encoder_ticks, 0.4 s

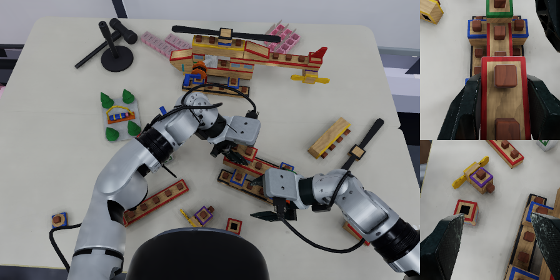R joints -22 -81 20 -31 47 25 54, 200 -96 115, 1 76 -65, 100 -3 -2, 60. L joints -83 17 -57 41 -23 14 -76, 295 -83 114, -28 -65 -71, -92 40 -1, 31. Camera 63 -5 700, 42 1 -91, 1 -100 0
1792,1130,2281,1696,2584,2338,2659,60,1106,2246,1405,2518,1789,2202,1182,31

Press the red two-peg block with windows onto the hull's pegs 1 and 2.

1792,1130,2281,1696,2584,2338,2659,61,1117,2243,1400,2522,1794,2198,1187,0
